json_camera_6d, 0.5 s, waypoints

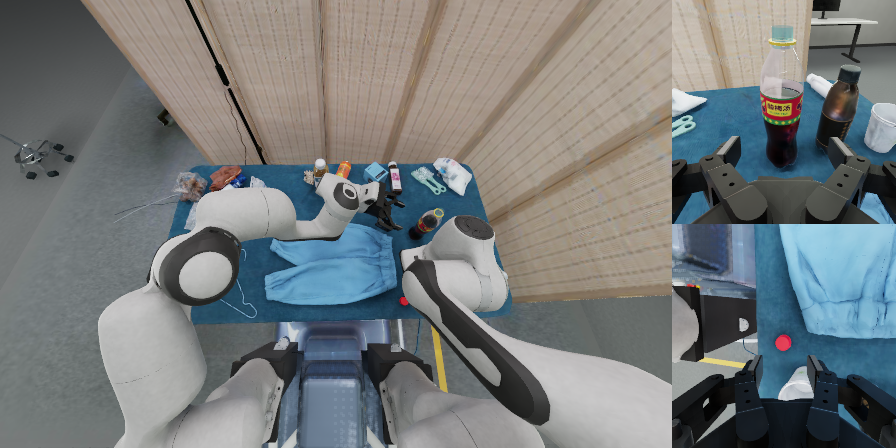R 246 196 661, -5 58 81, -3 -81 58, 45. L 243 -27 773, 90 33 30, -21 90 -37, 85. Camera 853, 1 -38 -93
{"right": {"position": [0.246, 0.196, 0.661], "rotation": [-0.998, -0.004, -0.056, -0.029, -0.811, 0.584], "gripper": 0.045}, "left": {"position": [0.243, -0.027, 0.773], "rotation": [0.390, -0.273, -0.879, -0.208, 0.904, -0.373], "gripper": 0.085}}

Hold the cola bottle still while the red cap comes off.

{"right": {"position": [0.256, 0.198, 0.654], "rotation": [-1.000, 0.000, -0.008, -0.005, -0.795, 0.607], "gripper": 0.045}, "left": {"position": [0.243, -0.027, 0.773], "rotation": [0.389, -0.273, -0.880, -0.207, 0.904, -0.373], "gripper": 0.085}}
